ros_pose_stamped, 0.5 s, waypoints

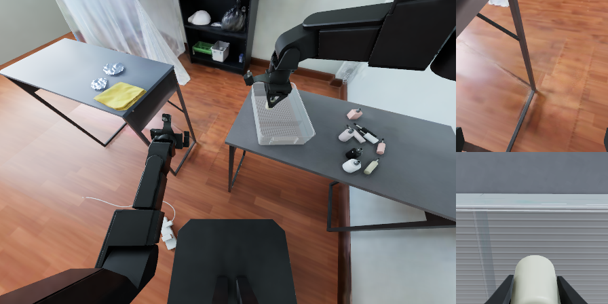R 633 -129 79, 1 0 -100, 100 0 1, 29. L 610 259 -72, 85 7 -52, 1 -99 -13, 99. Base. Camera 218 25 439, 50 0 -87, 0 -100 1
right_pose: {position: {x: 0.6335, y: -0.1287, z: 0.0794}, orientation: {x: 0.706, y: 0.709, z: 0.005, w: 0.003}}
right_gripper: {position: 0.0286}
left_pose: {position: {x: 0.6104, y: 0.2588, z: -0.0720}, orientation: {x: -0.870, y: 0.028, z: -0.488, w: 0.057}}
left_gripper: {position: 0.0989}
base: {forward: 0.0000, left: 0.0000, turn_left: 0.000}

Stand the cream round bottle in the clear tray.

right_pose: {position: {x: 0.6344, y: -0.1239, z: 0.0535}, orientation: {x: 0.701, y: 0.713, z: 0.003, w: 0.000}}
right_gripper: {position: 0.0218}
